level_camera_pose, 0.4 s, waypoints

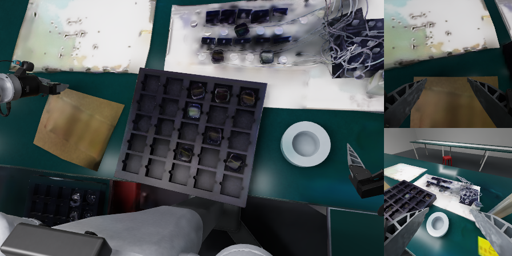R 215 555 57, -21 59 78, 96 -2 27, 82. L -648 770 298, 16 92 35, 95 -5 -31, 83. Camera 879, -22 96 16, 98 22 0
R554639264479559578596498527082 L338693324516592535595495469083

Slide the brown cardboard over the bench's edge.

L345712329507598521595500469083
